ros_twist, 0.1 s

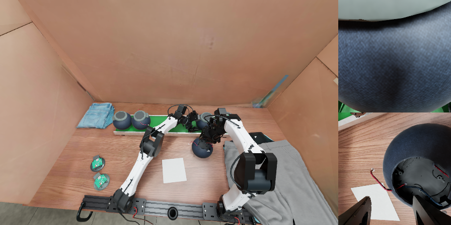R 342 -165 152, 7 40 -92, -19 -90 -40, 44. L 513 -158 66, 11 -87 -49, -99 -8 -8, 94. Camera -46 13 850, 64 5 -76, 6 -100 -1

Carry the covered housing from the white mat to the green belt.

right_twist: {linear: {x: 0.000, y: 0.000, z: 0.000}, angular: {x: 0.00, y: 0.00, z: 0.00}}
right_gripper: {position: 0.043}
left_twist: {linear: {x: 0.035, y: 0.089, z: 0.025}, angular: {x: 0.07, y: 0.00, z: 0.15}}
left_gripper: {position: 0.094}
